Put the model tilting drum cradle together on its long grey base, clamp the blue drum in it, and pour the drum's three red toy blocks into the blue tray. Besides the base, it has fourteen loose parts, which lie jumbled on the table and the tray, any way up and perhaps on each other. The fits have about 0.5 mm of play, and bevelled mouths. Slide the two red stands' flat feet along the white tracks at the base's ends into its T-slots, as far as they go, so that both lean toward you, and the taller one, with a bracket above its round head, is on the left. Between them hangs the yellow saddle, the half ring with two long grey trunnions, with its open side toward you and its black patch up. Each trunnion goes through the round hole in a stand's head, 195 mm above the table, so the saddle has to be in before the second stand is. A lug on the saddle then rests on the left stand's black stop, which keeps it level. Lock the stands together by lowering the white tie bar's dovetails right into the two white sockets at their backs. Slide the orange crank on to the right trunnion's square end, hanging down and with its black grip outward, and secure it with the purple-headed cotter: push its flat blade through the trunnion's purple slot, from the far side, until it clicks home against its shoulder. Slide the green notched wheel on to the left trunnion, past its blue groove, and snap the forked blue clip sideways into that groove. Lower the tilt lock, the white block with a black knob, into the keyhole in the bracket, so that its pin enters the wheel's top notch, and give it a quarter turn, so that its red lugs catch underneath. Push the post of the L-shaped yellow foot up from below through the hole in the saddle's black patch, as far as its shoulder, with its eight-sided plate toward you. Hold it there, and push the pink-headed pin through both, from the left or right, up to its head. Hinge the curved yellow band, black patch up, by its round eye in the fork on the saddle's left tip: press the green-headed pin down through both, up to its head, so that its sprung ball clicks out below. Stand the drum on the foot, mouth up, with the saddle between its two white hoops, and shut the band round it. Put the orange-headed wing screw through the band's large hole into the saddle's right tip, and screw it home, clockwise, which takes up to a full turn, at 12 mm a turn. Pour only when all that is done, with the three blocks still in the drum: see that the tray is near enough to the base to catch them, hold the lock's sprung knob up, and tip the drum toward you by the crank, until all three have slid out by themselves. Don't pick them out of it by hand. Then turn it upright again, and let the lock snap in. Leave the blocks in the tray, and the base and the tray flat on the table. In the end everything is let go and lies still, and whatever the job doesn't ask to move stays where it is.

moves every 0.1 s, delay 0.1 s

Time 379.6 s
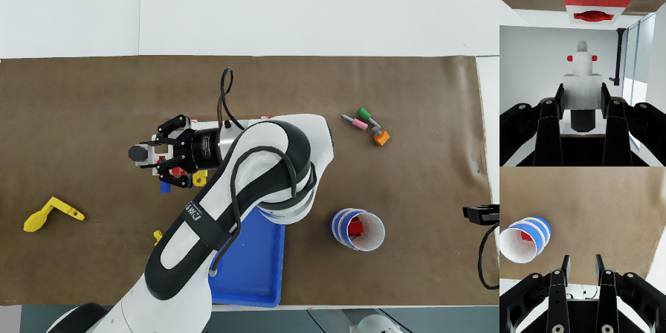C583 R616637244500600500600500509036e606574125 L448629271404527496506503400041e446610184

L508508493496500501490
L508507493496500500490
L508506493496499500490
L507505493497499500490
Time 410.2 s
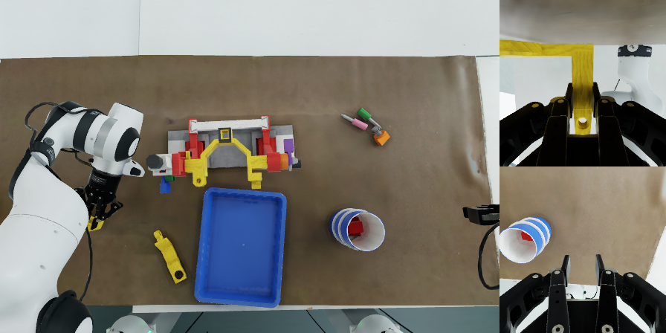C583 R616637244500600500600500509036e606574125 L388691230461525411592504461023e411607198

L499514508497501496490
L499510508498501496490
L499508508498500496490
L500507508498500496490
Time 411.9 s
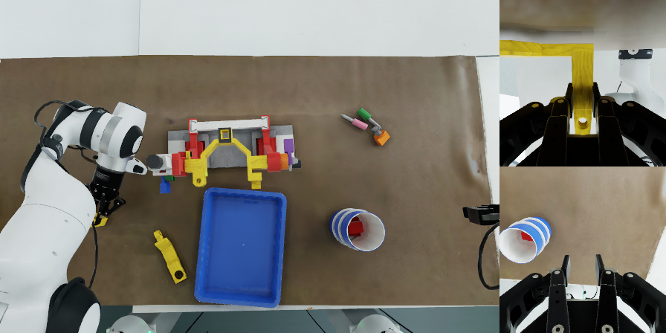C583 R616637244500600500600500509036e606574125 L387695233461524411592499460023e411611202

L500499498
L500499498
L500499498
L500499498
L500499498
hold
L500500498
L500500498
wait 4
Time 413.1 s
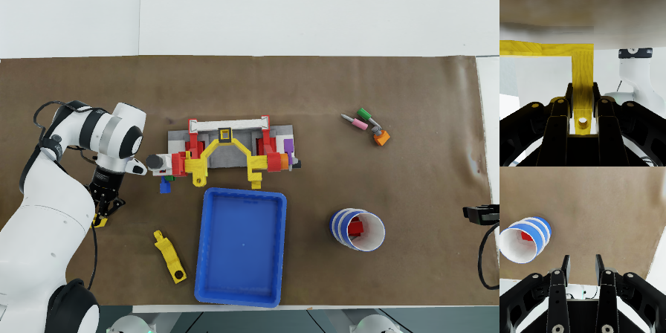C583 R616637244500600500600500509036e606574125 L387695232461524411592499460023e411611201

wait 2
L500503500
L500504500
L500505500
L500506501
L501507501
L501508501
L501509501
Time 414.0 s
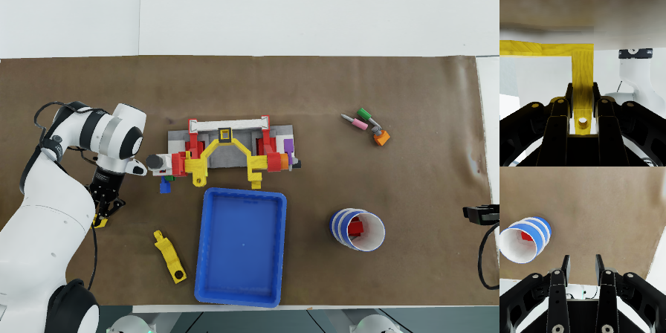C583 R616637244500600500600500509036e606574125 L387696232461524411592499460023e411611201

L501510501
L501511501
L501512502
L501511502
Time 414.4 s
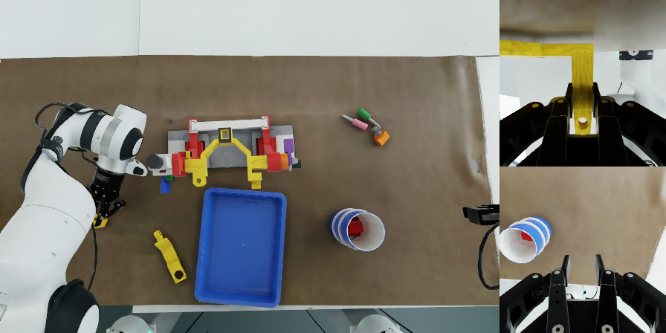C583 R616637244500600500600500509036e606574125 L387697231461524411591499460023e411611201

L502509502
L502508502
L502508503
L502508503
L502508503
L502507502
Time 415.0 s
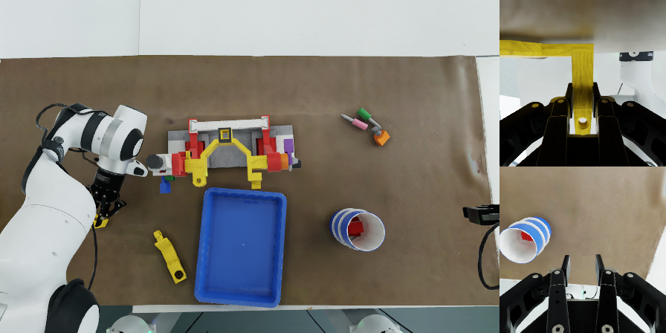C583 R616637244500600500600500509036e606574125 L387698231461524411591499459023e411611201

L502506503
L501503503
L500500500
hold
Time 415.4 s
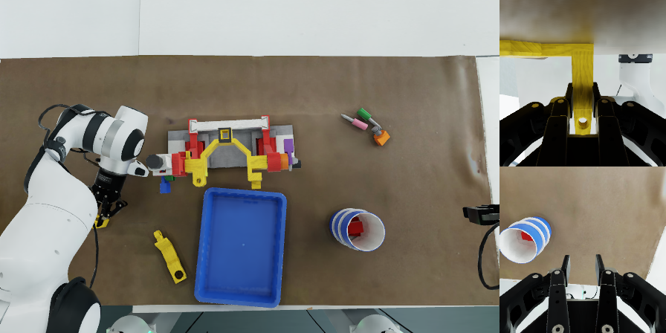C583 R616637244500600500600500509036e606574125 L387699231461524411592500460023e411612202

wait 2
L500500500500500500524
L500500500500500500524
L500500500500500500524
L499500500500500500514
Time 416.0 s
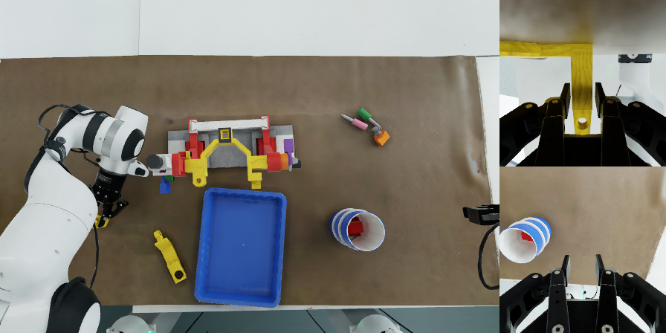C583 R616637244500600500600500509036e606574125 L387699231461524411592500460038e411612202

hold
hold
hold
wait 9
L503497507500501500540
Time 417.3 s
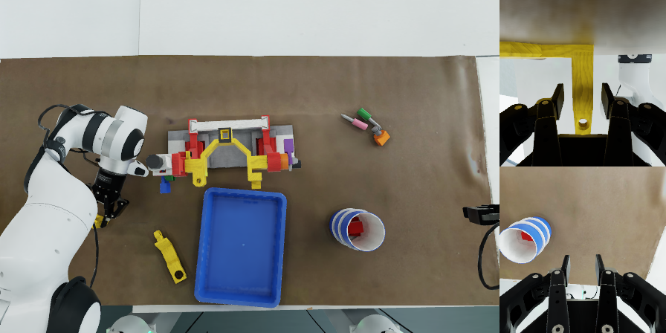C583 R616637244500600500600500509036e606574125 L387699231462524411592500460046e411612202

L506495514500501500540
L510493522500500500540
L512492526499500500526
L511492530499496500512
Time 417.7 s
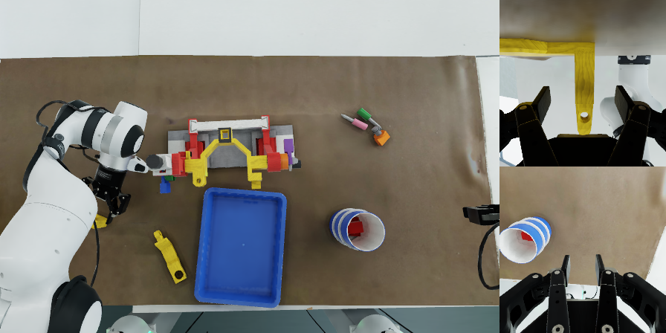C583 R616637244500600500600500509036e606574125 L388697235461526412592501460081e411613203

L510493532499492499500
L500497525501484498500
L489501518502478498500
L477504510504469498500
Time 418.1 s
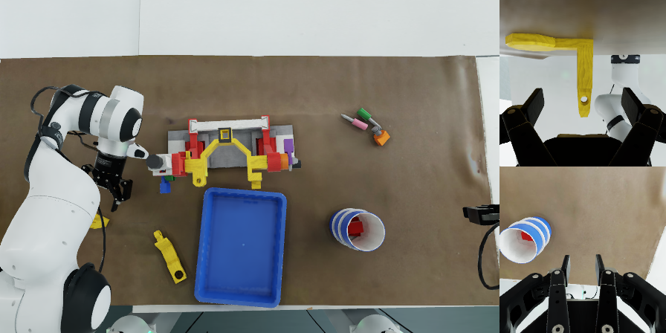C583 R616637244500600500600500509036e606574125 L390695243469529409595501468087e410619206

L470505505505463499500
L468505502505459500500
L468504502505458500500
L471503502503459501500
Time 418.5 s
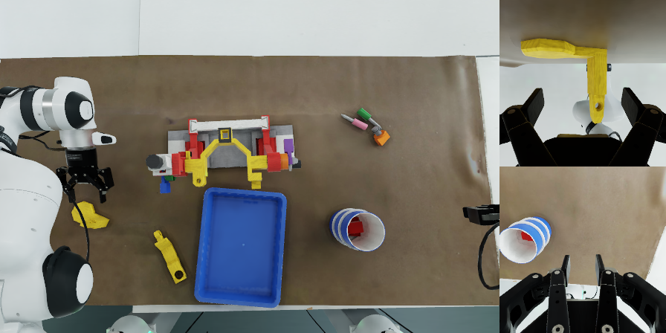C583 R616637244500600500600500509036e606574125 L381698244504536407600500504087e398623209

L473502502502460501500
L476503502501462501500
L478503503500464501500
L479505502500464501500
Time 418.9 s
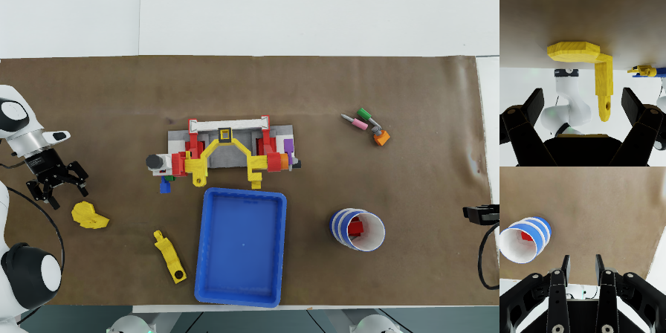C583 R616637244500600500600500509036e606574125 L370698245542540418589499545087e383623207

L480506501499464501500
L482505500498465500500
L484503499498467499500
L490500497498471499500
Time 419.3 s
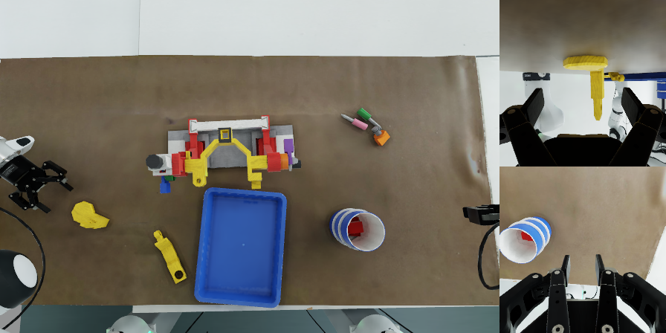C583 R616637244500600500600500509036e606574125 L361701246568541439567499574087e372623204

L496499497498474499500
L508499494498480499500
L517501492498485499500
L522500491498490499500
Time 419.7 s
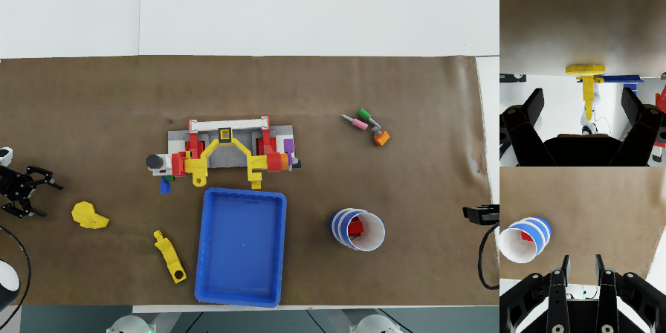C583 R616637244500600500600500509036e606574125 L356703245581540457547499588087e368620200

L523500492498493499500
L521498493498495499500
L519498495498496500500
L515497496498497500500
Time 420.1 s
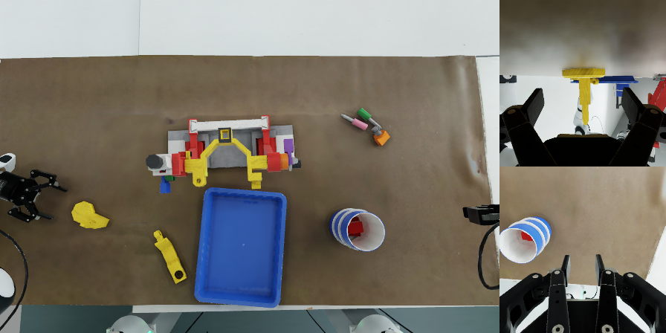C583 R616637244500600500600500509036e606574125 L360704244583539461543499590087e369616199

L512496497499497500500
L510495497
L509495498
L508495498
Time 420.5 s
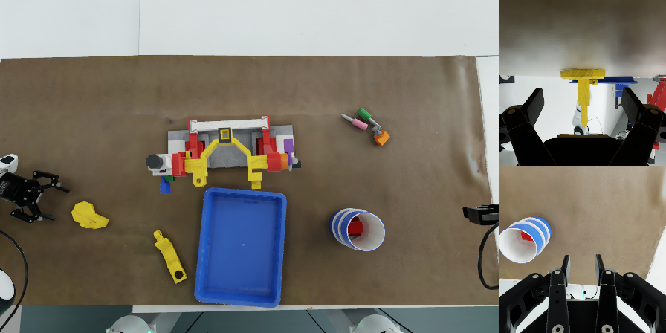C583 R616637244500600500600500509036e606574125 L361705243584539462542499591087e370615198

L508495498
L507496498
L505497498
L503498499
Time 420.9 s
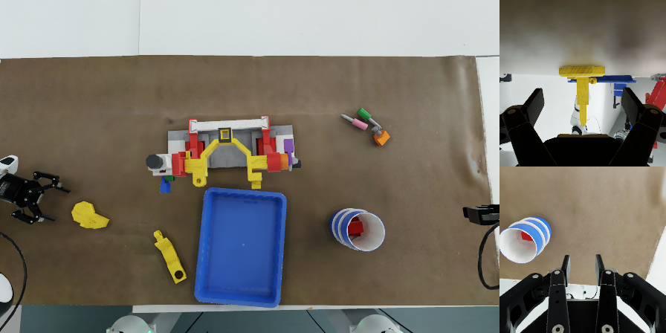C583 R616637244500600500600500509036e606574125 L363704243584539463540500591087e370614198

hold
hold
hold
hold
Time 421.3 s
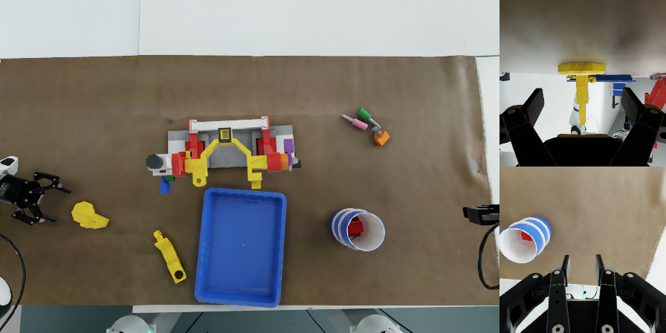C583 R616637244500600500600500509036e606574125 L363703243585539463540500592087e371613197

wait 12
L502503500
L505504498
L508505497
L511506496499500499500
L513506494
L514506493
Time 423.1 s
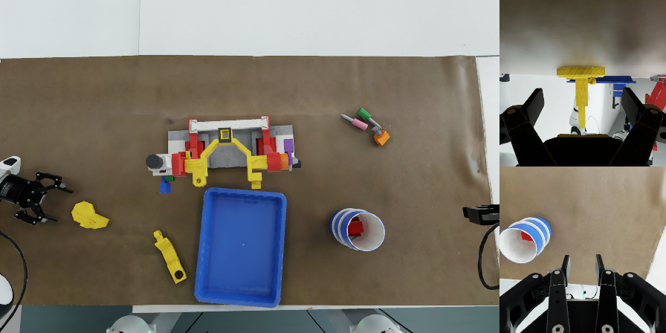C583 R616637244500600500600500509036e606574125 L364705243584539463540500592087e372613198

L514505492
L514504492
L515503492
L515502491
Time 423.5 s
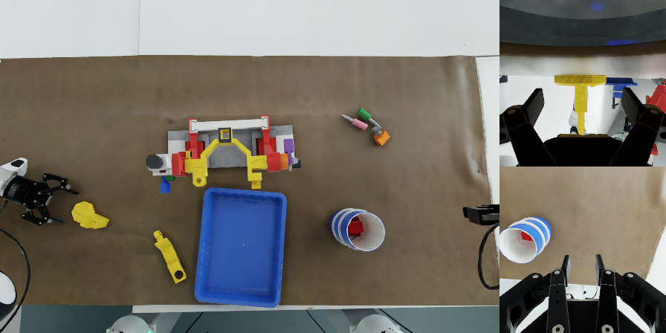C583 R616637244500600500600500509036e606574125 L367707242585538462540502592087e373613198

L516501491
L516499490
L516498491
L515496491
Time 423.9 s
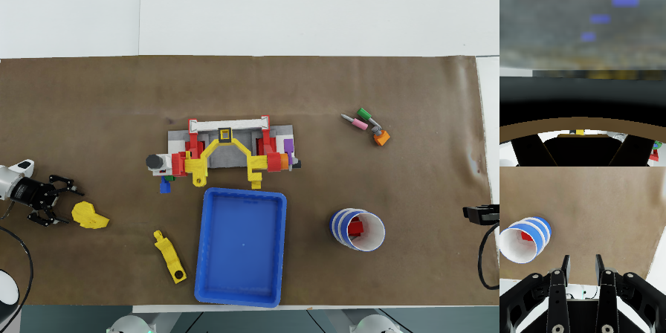C583 R616637244500600500600500509036e606574125 L370709241585538462540503592087e374613198

L513496491
L512496491
L510496492
L508496493
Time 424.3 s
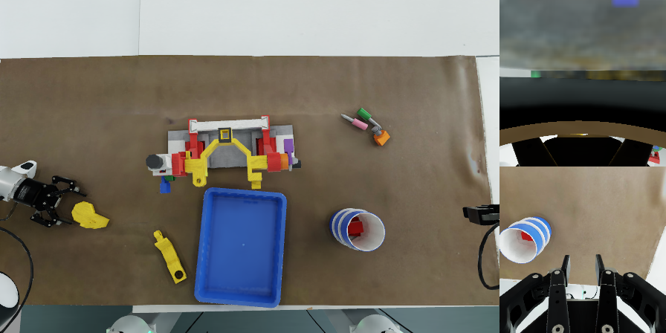C583 R616637244500600500600500509036e606574125 L372710240584538462540503592087e375611198

L507496493
L507496493
L506496494
L505496496
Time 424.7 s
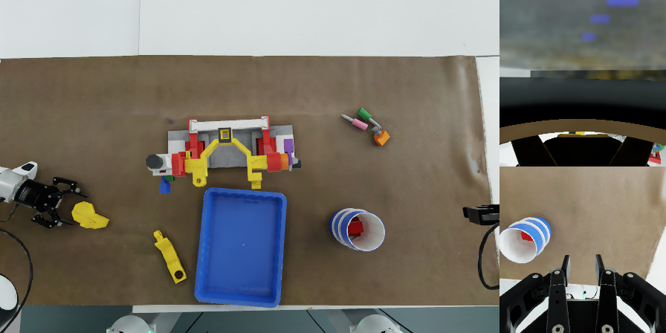C583 R616637244500600500600500509036e606574125 L373709239585538463540502592087e375610197

L502497498
hold
hold
hold
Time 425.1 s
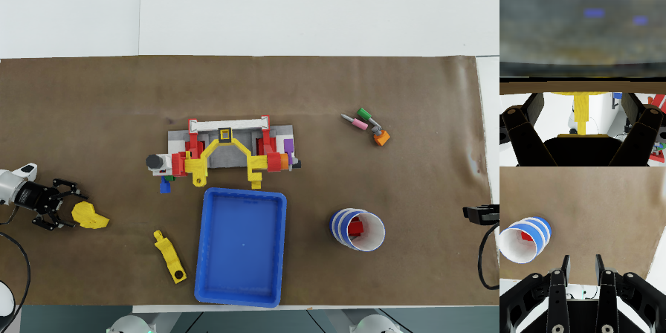C583 R616637244500600500600500509036e606574125 L374708238585538464539500592087e376608196

L499502500
L499502500
L498502500
L498501500
L498501500
L498501500
L498501500
L498501500
L498501500
L498501500
L498501500
L498501500
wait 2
L500500500500500500460
L500500500500500500460
L500499500500500500460
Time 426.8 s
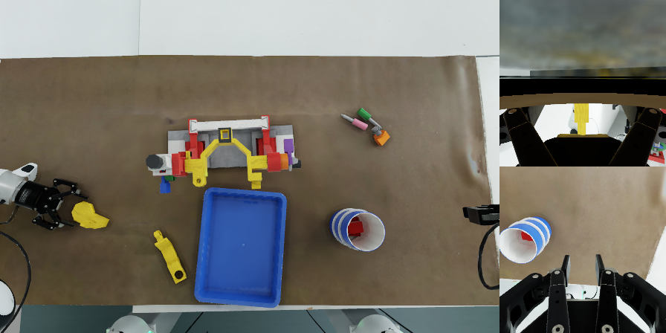C583 R616637244500600500600500509036e606574125 L374709238585538463540500592077e376609196

L500499500500500500460
L500499500500500500460
L500499500500500500460
L500499500500500500460
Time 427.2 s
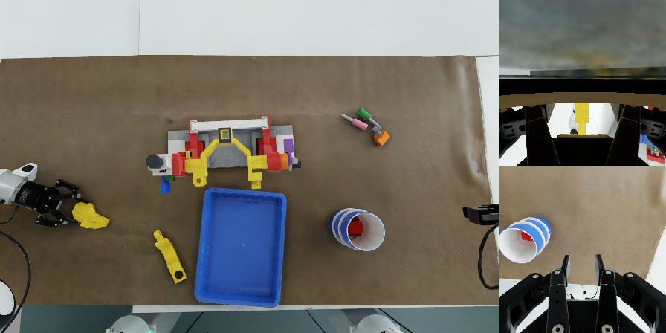C583 R616637244500600500600500509036e606574125 L374709238585538463540500592064e376609196

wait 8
L501494499
L501488499
L501482499
L501477498
L501471497
L501467496
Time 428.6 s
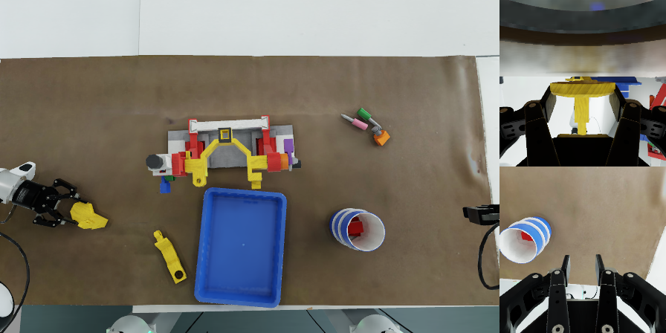C583 R616637244500600500600500509036e606574125 L373706239585538462541500591064e376607195

L504459493501499501490
L508453490502500501490
L519455488509505502490
L529460487515509503490
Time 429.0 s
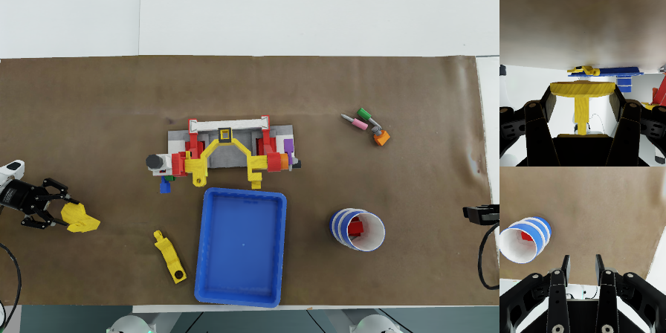C583 R616637244500600500600500509036e606574125 L373696238584539462543497590064e378602191

L542469487523516504490
L550477488530521505490
L555482487535526506490
L557484486537528506490
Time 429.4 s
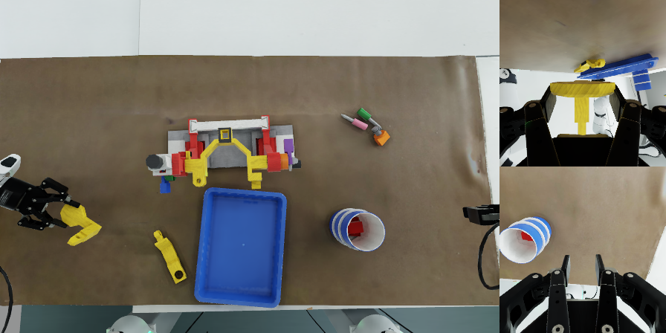C583 R616637244500600500600500509036e606574125 L382686237575551458558481579064e385592181

L555485485538530506490
L553486484538530507490
L550489484537531507490
L549492484537532508490
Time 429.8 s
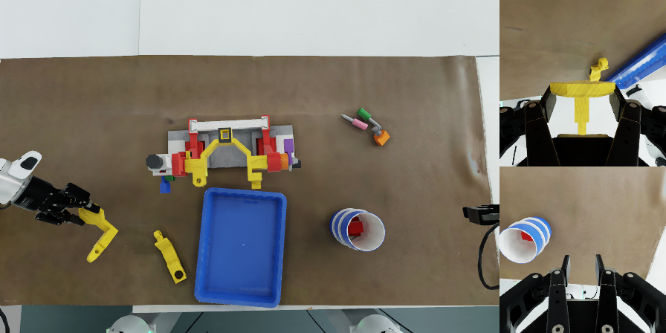C583 R616637244500600500600500509036e606574125 L397682237556572459581463545064e393581164

L547495484536533509490
L546497484535534510490
L544497485534534511490
L542498485532534511490
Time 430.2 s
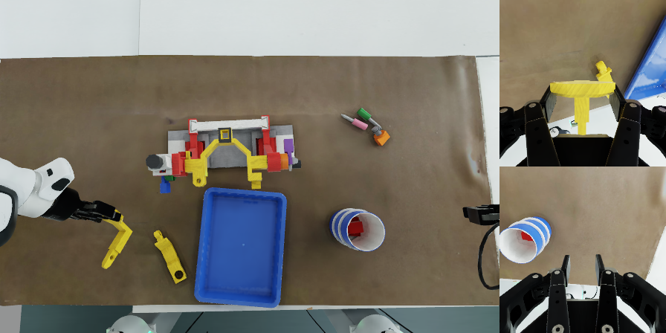C583 R616637244500600500600500509036e606574125 L411680236534590471594465500064e397576144

L538498486529532511490
L534499487527530511490
L530499488525528510490
L528500489523527510490
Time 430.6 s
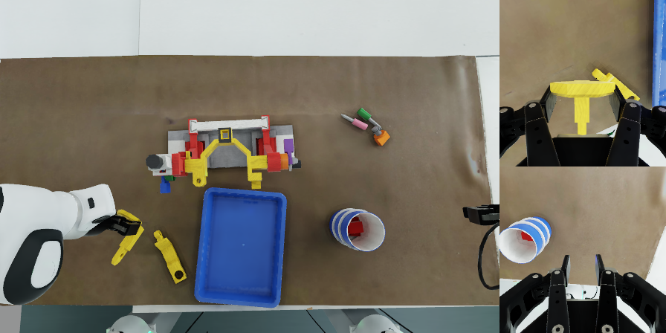C583 R616637244500600500600500509036e606574125 L423679235514599490591483461064e398575129

L526500490521526511490
L525500490520526511490
L526500491520527512490
L527500491520528513490
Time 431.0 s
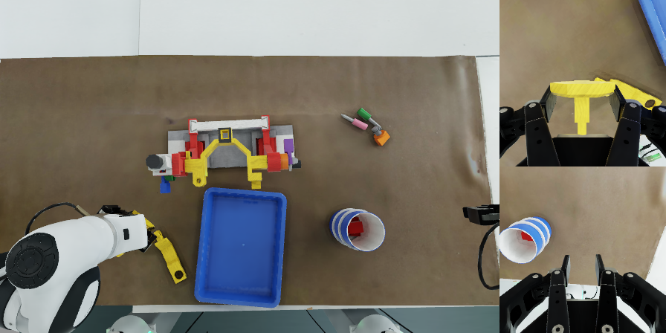C583 R616637244500600500600500509036e606574125 L431678235500600508577505436064e397576120

L529501491521530515490
L531501491521532517490
L533501490521534520490
L534501490521535522490
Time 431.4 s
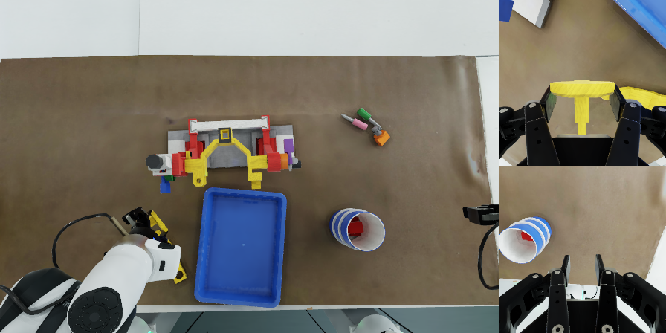C583 R616637244500600500600500509036e606574125 L441679235488595530550532419064e399577115

L534501491521535523490
L533500492520534524490
L530500494519532525490
L529500495518531526490
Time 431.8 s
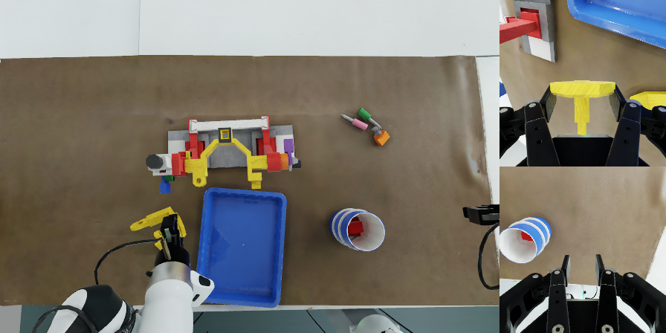C583 R616637244500600500600500509036e606574125 L453680233480582554504556417064e403578111

L527500496516528524490
L525502496513525522490
L521503497511521519490
L519503498509518517490
